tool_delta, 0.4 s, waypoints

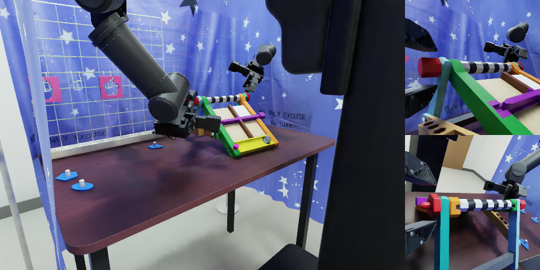R 195 113 1010, -26 44 -86, -34 79 51, 60. L -34 114 847, 20 -13 97, -11 98 16, 57. Camera 281, 0 27 96, 100 1 0

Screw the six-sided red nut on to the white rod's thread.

R500499500471502471501 L498497500465500464501
